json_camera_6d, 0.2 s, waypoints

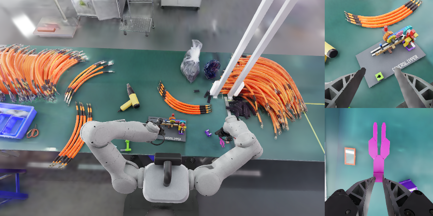R 480 235 1406, -2 49 87, -99 12 -9, 17. L -28 129 1214, 16 -3 99, 82 56 -12, 58. Camera 1395, 1 -48 -88
{"right": {"position": [0.480, 0.235, 1.406], "rotation": [0.148, 0.866, -0.478, -0.989, 0.118, -0.092], "gripper": 0.017}, "left": {"position": [-0.028, 0.129, 1.214], "rotation": [0.554, -0.825, -0.113, 0.817, 0.565, -0.120], "gripper": 0.058}}

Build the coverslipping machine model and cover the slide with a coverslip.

{"right": {"position": [0.480, 0.231, 1.400], "rotation": [0.157, 0.869, -0.470, -0.987, 0.130, -0.089], "gripper": 0.000}, "left": {"position": [-0.029, 0.129, 1.214], "rotation": [0.554, -0.824, -0.115, 0.817, 0.565, -0.117], "gripper": 0.059}}
